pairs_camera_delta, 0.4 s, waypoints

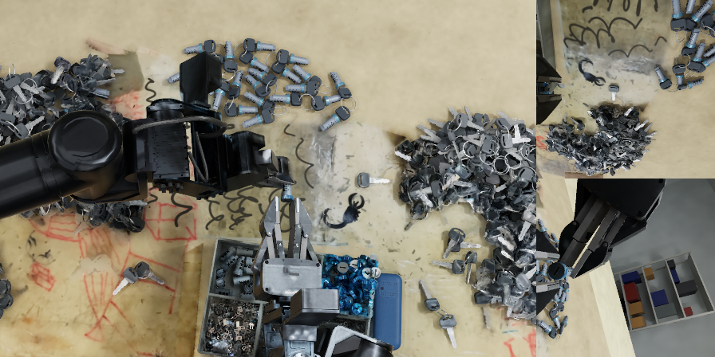R 22 43 926, -2 -94 33, 96 8 27, 23. L 17 -4 920, 61 16 77, 78 -25 -57, 12. Camera 1073, 0 -27 -96

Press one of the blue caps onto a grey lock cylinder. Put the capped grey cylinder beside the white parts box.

R: position x=+9 y=+37 z=-8 rotation rx=-6.1 ry=+4.6 rz=-9.3 grip=-1 | L: position x=-1 y=+1 z=+10 rotation rx=+3.1 ry=+0.1 rz=+8.2 grip=-12
